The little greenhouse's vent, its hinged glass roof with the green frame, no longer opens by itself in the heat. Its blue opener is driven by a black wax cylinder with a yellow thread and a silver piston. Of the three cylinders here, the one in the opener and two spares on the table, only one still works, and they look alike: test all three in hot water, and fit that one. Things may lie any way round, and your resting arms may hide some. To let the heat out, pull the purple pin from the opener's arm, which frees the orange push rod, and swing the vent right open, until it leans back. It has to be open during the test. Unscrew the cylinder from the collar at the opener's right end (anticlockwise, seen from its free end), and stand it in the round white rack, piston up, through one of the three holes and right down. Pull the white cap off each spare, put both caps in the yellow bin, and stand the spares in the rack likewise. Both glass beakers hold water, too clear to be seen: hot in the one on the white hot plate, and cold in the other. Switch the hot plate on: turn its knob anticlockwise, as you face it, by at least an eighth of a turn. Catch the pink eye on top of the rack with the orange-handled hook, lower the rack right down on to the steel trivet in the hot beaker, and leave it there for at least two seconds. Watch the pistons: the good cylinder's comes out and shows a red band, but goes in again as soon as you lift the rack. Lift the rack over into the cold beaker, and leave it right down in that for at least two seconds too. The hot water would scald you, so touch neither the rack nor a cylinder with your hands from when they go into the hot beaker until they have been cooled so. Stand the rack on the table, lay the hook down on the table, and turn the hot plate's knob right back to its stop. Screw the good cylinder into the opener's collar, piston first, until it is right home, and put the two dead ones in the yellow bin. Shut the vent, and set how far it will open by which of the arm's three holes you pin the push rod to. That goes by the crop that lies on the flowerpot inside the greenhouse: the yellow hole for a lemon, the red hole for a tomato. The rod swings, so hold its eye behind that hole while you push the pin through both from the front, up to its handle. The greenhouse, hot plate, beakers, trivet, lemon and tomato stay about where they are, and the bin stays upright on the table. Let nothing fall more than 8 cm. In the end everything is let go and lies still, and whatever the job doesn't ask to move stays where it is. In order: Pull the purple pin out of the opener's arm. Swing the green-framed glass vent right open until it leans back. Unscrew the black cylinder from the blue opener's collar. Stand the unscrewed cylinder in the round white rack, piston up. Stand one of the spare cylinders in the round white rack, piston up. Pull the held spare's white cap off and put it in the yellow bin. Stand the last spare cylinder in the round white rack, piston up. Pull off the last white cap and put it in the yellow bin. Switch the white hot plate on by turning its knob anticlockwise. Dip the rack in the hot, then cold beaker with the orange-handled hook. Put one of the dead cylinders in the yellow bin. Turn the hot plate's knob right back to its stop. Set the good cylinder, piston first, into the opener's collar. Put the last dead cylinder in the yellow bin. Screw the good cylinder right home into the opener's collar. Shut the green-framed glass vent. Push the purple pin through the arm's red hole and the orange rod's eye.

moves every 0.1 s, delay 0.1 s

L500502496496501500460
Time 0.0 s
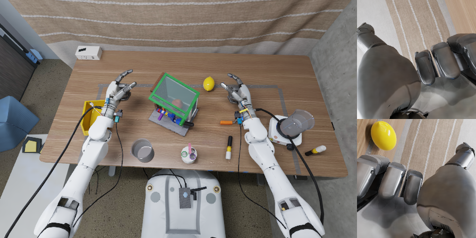C565 R553675382413496550457456421096e588651238 L448663376593489536469535588096e410649236

L500503492492503501460
L502507489487505502464
L504509488484506501479
L508513487484507501495
L511516488484508501500
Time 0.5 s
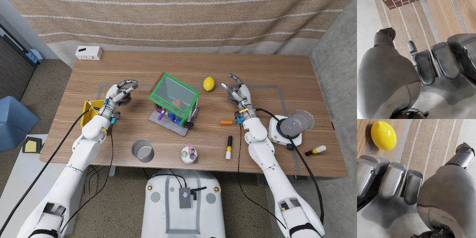C565 R553675382413496550457456421096e588651238 L449667372595497531475553581031e403645233

L512519489483509500500
L513519490484509500500
L512520490484508500500
L512521489484508499500
L511521488484509498500
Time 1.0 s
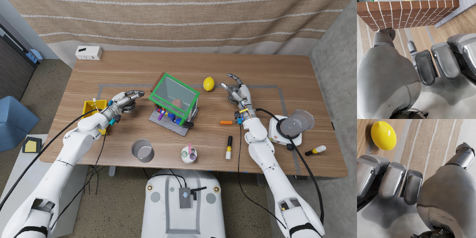C565 R553675382413496550457456421096e588651238 L455678366599504516487576564031e398640236

L508521487484509498500
L505518486484509498500
L504516485484509498500
L502513485485509498500
L501510485485509497500
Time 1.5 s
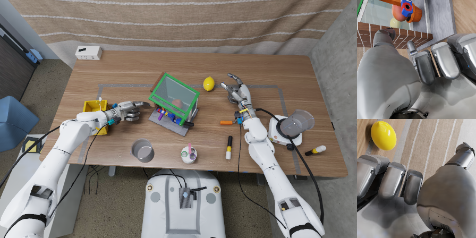C565 R553675382413496550457456421096e588651238 L460688357600501498500591541031e397635245

L500507485484509498500
L501505486484510498500
L506502489486509497500
L508503493488508498500
L508503495491506499500
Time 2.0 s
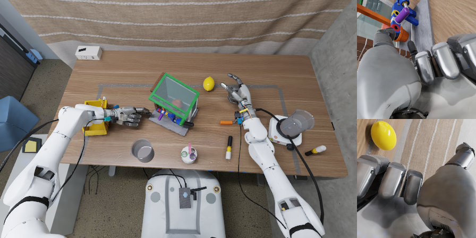C565 R553675382413496550457456421096e588651238 L461692349598493482509599514031e400630257

L507502499494504499500
L507503499496503500500
L507504499496502500500
L507504499497502500500
L506504500497502500500
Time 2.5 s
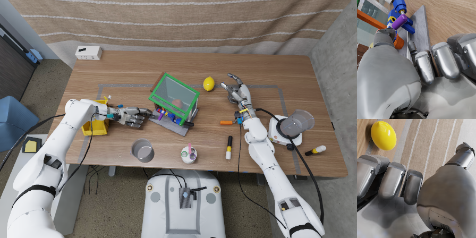C565 R553675382413496550457456421096e588651238 L465693348597490477511599503031e405627265

L507503499497502499500
L504502500
L501502500
L500501501
hold
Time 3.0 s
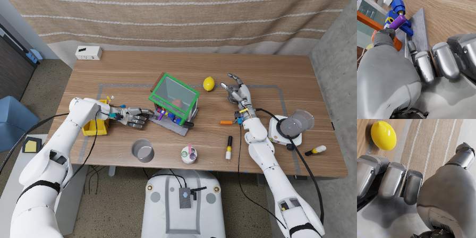C565 R553675382413496550457456421096e588651238 L467694347596488475512599500031e407627267

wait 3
L509498498
L518496496
L524493493
L523494493500501500500
L513496495500501500475
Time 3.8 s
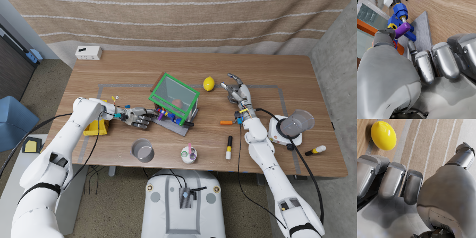C565 R553675382413496550457456421096e588651238 L474693346596489475511599500031e407628266

L505498498500500500475
L500500500500500500495
hold
hold
hold
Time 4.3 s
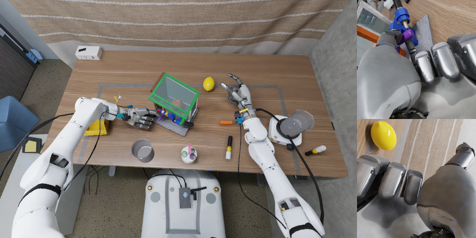C565 R553675382413496550457456421096e588651238 L476692345596489474512599500011e407629265

L497501494
L494501487
L491501482
L491501481
L494501487
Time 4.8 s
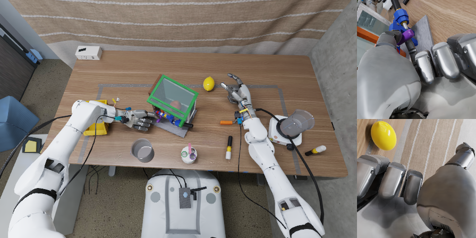C565 R553675382413496550457456421096e588651238 L474692341596489474511599501011e404630262

L493501491
L492500494
L492500497
L491500500
L489500503
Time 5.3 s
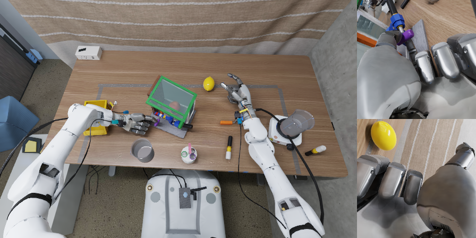C565 R553675382413496550457456421096e588651238 L472692337596488473512599500011e401630258

L486502504
L485502505
L485501506
L489501505
L492500505
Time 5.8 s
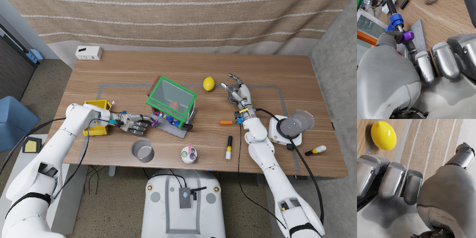C565 R553675382413496550457456421096e588651238 L469692337596488473513599499011e401629259

L494500504
L494500504
L494500504
L494500504
L495500504
L495500504
L495500504
L496500503
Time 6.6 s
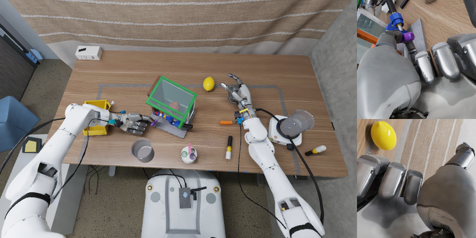C565 R553675382413496550457456421096e588651238 L469692338596488473512599499011e401629259

L496500503
L497500503
L497500502
L497500502
L497499502
L498499502
L499499502
hold
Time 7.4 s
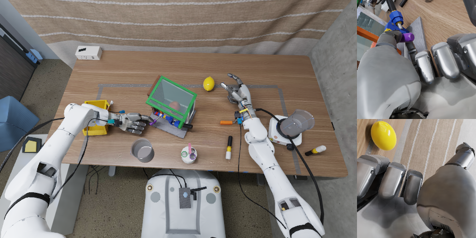C565 R553675382413496550457456421096e588651238 L468692338596489474511599500011e400629258

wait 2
L500499498500496500500
L499499495500492500500
L499498491501491499500
L498499490500490499500
L499500492500494500500
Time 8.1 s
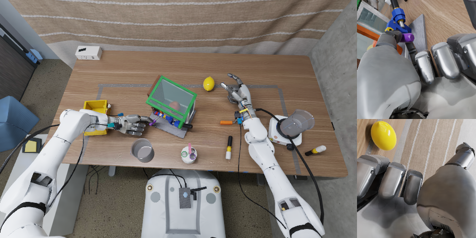C565 R553675382413496550457456421096e588651238 L467692338598490485511599502011e397631252

L503500494
L507500496499500498500
L508500498
L509501499
L508501499
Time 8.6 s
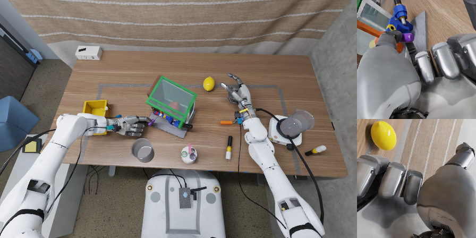C565 R553675382413496550457456421096e588651238 L466692338599490490510599503010e396633247

L508499499e499497503
L508497499e499497502
L507497499
L507496499
L507496499
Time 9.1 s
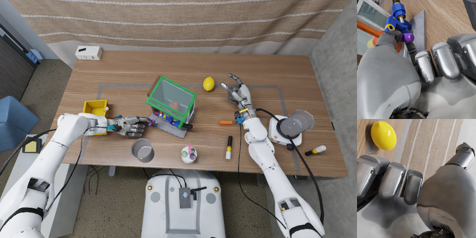C565 R553675382413496550457456421096e588651238 L466693338599490490510599502010e396632249

L507497499
L507497499
L507496499
L507496499
L507497499
L507497499
L507496499
L506498502
L505499505500500500500
L504500508
L504499506
L506498506
L508498506
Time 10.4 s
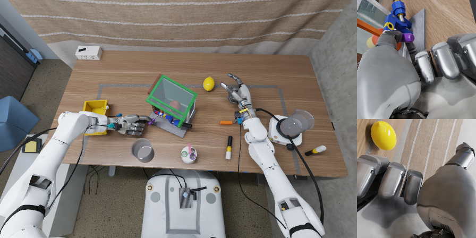C565 R553675382413496550457456421096e588651238 L465693340599491491509600501010e397632250

L509498508
L509498505
L508497502
L507497499
L507497499
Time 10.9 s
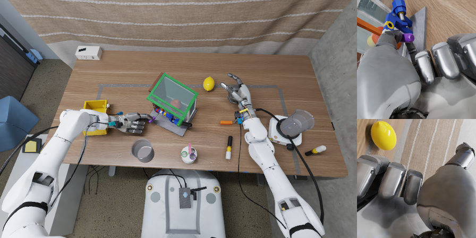C565 R553675382413496550457456421096e588651238 L466694342599492491508600501010e398631252

L507497499
L507497499
L507497499
L508497499
L508497499
L507497499
L507497499
L508497499
L508497499
L507497499
L503498498
L500499496500500499500
L497501495
L498502494499501500500
L502502493497498501500
L505500494496495501500
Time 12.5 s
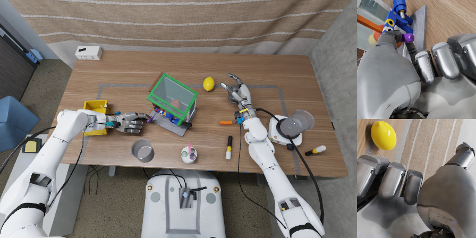C565 R553675382413496550457456421096e588651238 L463693343599493493507600502010e397631251

L507497494495492501500
L507496494494490502500
L507495493495491502500e496504486
L507495494496492501500e493499489
L504502494497497501500
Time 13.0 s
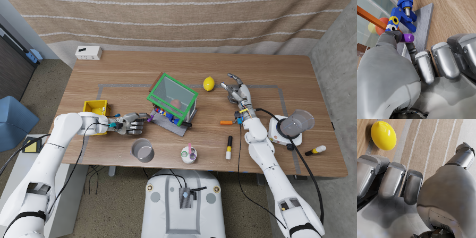C565 R553675382413496550457456421096e588651238 L464691343599498510503600495010e397634246

L505503494
L505502495
L505502495
L506502494
L506503494
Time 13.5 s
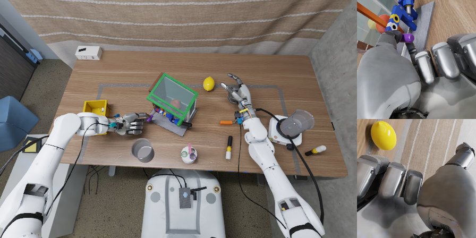C565 R553675382413496550457456421096e588651238 L464691343599499512502600494010e395633245

L505502495
L504501497
L502500498
hold
hold
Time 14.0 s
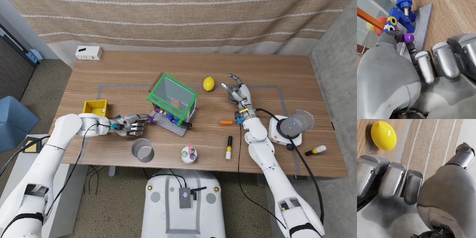C565 R553675382413496550457456421096e588651238 L465691341599498511503600493010e396634245

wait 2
L501498501499498501500
L502497502498497502500
L503497503499497501500
L503498505500497500500e495495500
L503500505500497500500e494493500
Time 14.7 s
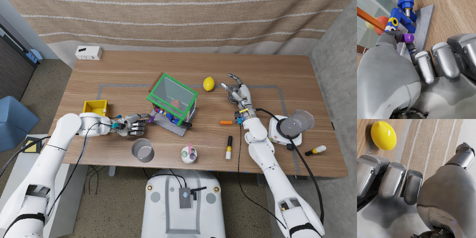C565 R553675382413496550457456421096e588651238 L466690342599499515502600491010e396634244

L503501505500497501500
L502501503
hold
hold
hold
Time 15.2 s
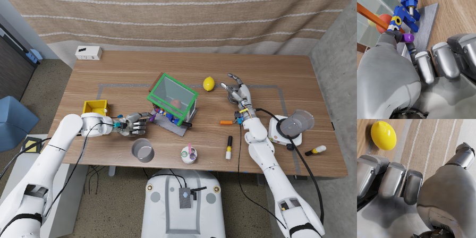C565 R553675382413496550457456421096e588651238 L467690343598500518502600491010e395633244

L502500503
L503501505501499500500
L503500506
L503501505
L504501506501499499500
L504501506
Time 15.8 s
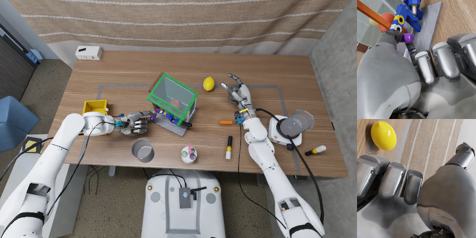C565 R553675382413496550457456421096e588651238 L468691346598499520502600492010e396634245

L502501503e497496502
Le496495502
hold
hold
hold
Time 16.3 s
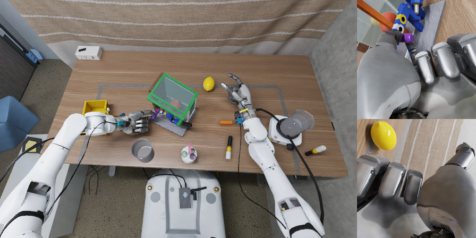C565 R553675382413496550457456421096e588651238 L469691347598498520503600492010e396633246

hold
L500499500500500500523
L500499500500500500523
L499500500500500500510
hold
hold
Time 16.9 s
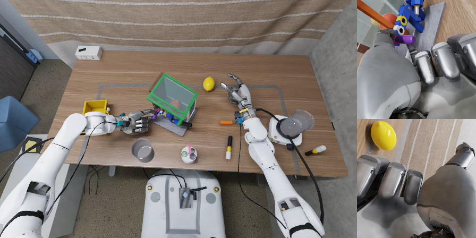C565 R553675382413496550457456421096e588651238 L469691347598498520504600492027e396633246

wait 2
L492501499
L485501497
L481502496
L481501496
L486488496503499498507
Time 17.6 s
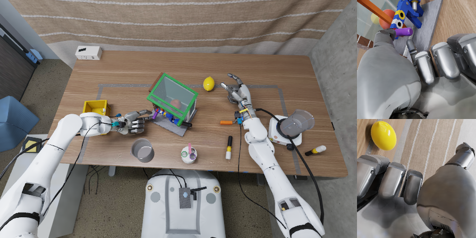C565 R553675382413496550457456421096e588651238 L464691346598498520503600493027e393631244

L490475496507499496507
L495459492511499494500
L497451489513499494500
L501449483512501495500
L504450479511501496500
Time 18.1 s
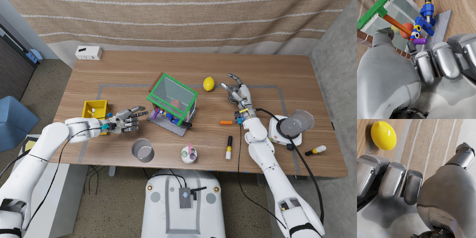C565 R553675382413496550457456421096e588651238 L460674343597487520512599508033e386626234

L510452475510502498500
L514455471508503500500e487476473
L522462467505505503500
L527468464504506506500
L531484469501507508500
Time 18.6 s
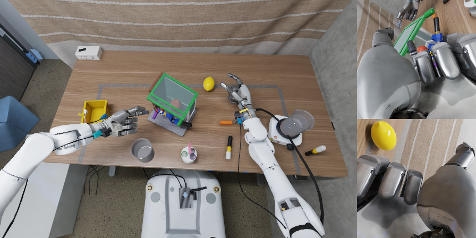C565 R553675382413496550457456421096e588651238 L467652330598484513513597521033e380616222

L532498476499508509500e503507508
L530505480498508508500e506515514
L531509487497508506500
L529518493496507507500
L528523495496507507500
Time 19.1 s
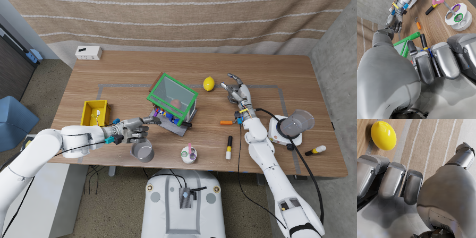C565 R553675382413496550457456421096e588651238 L480654320600500502500599517033e381617227

L527524497496507506500
L522522501496506505500
L518518502496504504500
L515515502497503503500
L511510501498503502500
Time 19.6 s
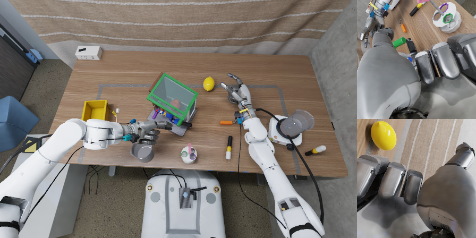C565 R553675382413496550457456421096e588651238 L490665319599510492490599510033e387624240

L508509501
L507508502499501501500
L507507501498501501500
L506505501
L505505501499501501500e501496508
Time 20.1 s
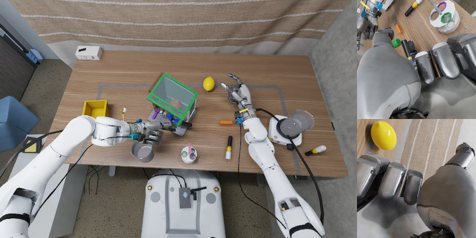C565 R553675382413496550457456421096e588651238 L494670320599513489488599508033e390627245

L505506501e501495509
L505506502499502501500
L503504500
L502501500
hold
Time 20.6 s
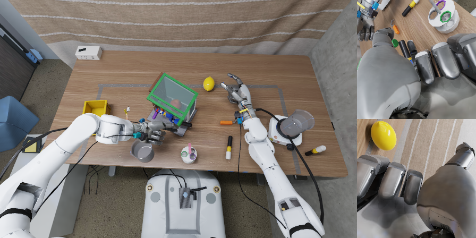C565 R553675382413496550457456421096e588651238 L495672320598514487486599507033e392626248

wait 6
L503500506
L506500511
L506500513
L503500508
L503500506e500494507
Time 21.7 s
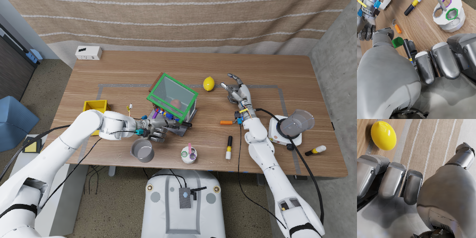C565 R553675382413496550457456421096e588651238 L497673323598514487487599507033e394627251

L503501506e500493508
L502501508
L502501508
L504500507
L503500506
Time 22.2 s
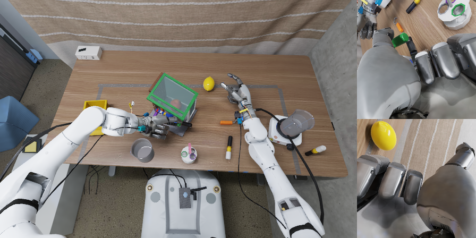C565 R553675382413496550457456421096e588651238 L499673327598514487487599507033e395626254

L501500503500500500472
L500500501500500500472
L500500500500500500494
hold
hold
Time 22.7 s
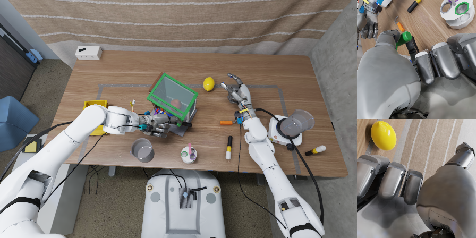C565 R553675382413496550457456421096e588651238 L500673328598514487487599507014e396626255

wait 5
R492502490502500496460 L501497500499500499490
R485504481504499491460 L502493499498499497490
R476509474504499489468 L502488499497499495490
R473511473502499488483 L502486499497498494490
R471510474502499489500 L502487499497498494490
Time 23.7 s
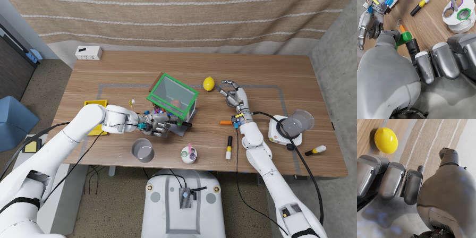C565 R546677375414505550451466419039e589652233 L500670328599509488491600504014e395625255

R473509474500499489500 L501485499496498493490
R472511473498499489500 L501481499495498491490
R472510472498499488500 L501480499494498491490e493492498
R474511470497500488500 L499478500494497490490e493491498
R477511467496500488500 L498475501494497489490
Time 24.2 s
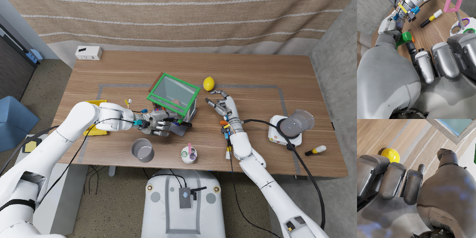C565 R534681363417524550445477420035e593652224 L501661327599494492505600496014e393624254

R479510468496499489500 L497476501494497489490
R482509467494499489500 L495475502493497488490
R486508464492499488500 L494473503492497487490
R489505469494499490500 L494478503494498490490
R491503469492498489500 L491476504493497489490
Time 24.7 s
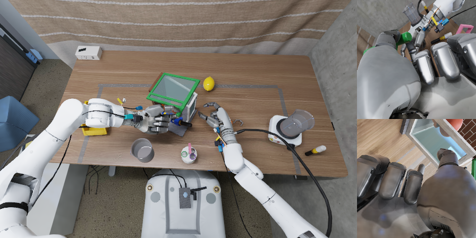C565 R526686348424546546441481422035e598650216 L499648328597474499526595484014e390621252

R494504465489498487500 L488470506491496485490
R495499476494498492500 L491480504495497490490
R494497479493497493500 L489481505495497490490
R496500476488496490500 L484474508492497486490
R495494484493497493500 L488482506494498491490
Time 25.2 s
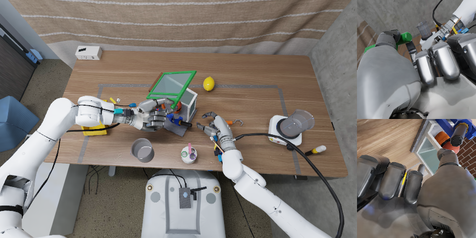C565 R524689334433566535440479423035e602647215 L494636331589455508546585475014e388619250

R491490492494496494500 L486484507498498497490
R488496489489494492500 L480478509499496499490
R490492495493496494500 L484482508499497499490
R489489501496497496500 L482485508502497506490
R485495499494496497500 L477482511504497512490e489471499
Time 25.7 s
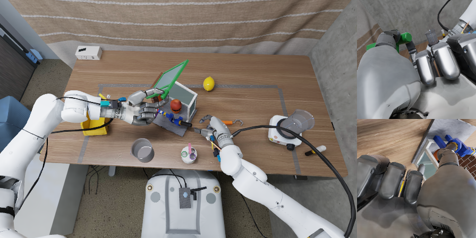C565 R520687329440577519442474423035e603646224 L486627335586451515552582474014e386614249

R487494501496496498500 L479484510505497511490
R493494503 L478487511505497511490
R497498501 L475487512505497512490
R498500499 L478489511504497510490
L476492512504497510490
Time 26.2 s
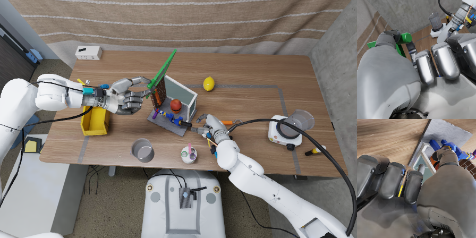C565 R517686329441580514444472422035e601646231 L475620341593467517536592483014e382604249

L472493514505497512490
Re503496505 L475494512504497510490
Re503496505 L477497511504497509490
R502498503 L478499511504497510490
L478500511503497510490
